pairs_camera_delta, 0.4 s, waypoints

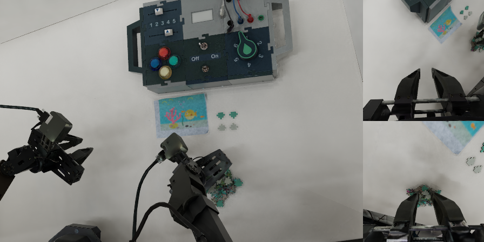R 71 140 844, 32 13 94, 74 -66 -16, 27. L -235 62 824, 49 -17 85, 73 61 -30, 30. Camera 859, -29 -7 -95

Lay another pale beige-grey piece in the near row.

R: position x=+2 y=-2 z=+2 rotation rx=+0.0 ry=+0.1 rz=+0.1 grip=-1 | L: position x=+0 y=+0 z=+0 rotation rx=-0.1 ry=+0.0 rz=+0.0
